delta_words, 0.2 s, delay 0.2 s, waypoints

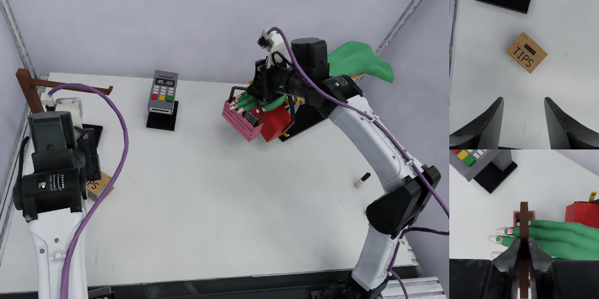R 179 572 621, -56 51 65, 76 0 65, 10. L -195 616 370, -19 65 74, 97 -1 25, 46. Camera 859, 15 80 58, 98 -18 0

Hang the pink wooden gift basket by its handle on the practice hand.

R right 29 up 1 away 18 cw 3 close 10 L right 0 tipaway 0 close 1
